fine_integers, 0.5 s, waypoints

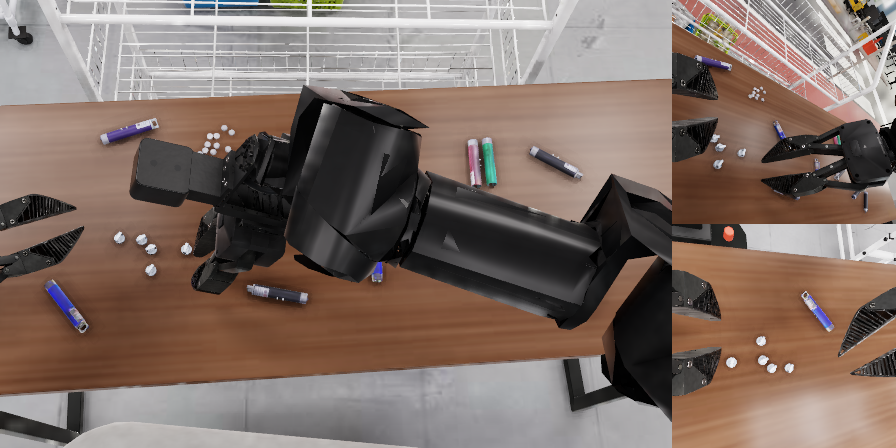R 391 88 94, -5 46 -89, 99 -6 -9, 27. L 428 219 147, 48 -72 -50, -87 -30 -39, 18. Camera 145 -10 901, 34 -6 -94, -6 -100 5
39108,8803,9445,-20127,-18465,-3925,2688,42828,21923,14714,18840,-16758,14058,1841

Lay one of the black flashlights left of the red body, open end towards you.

38037,-320,9715,-22484,-17322,1770,2776,42841,21935,14718,18826,-16756,14047,1892
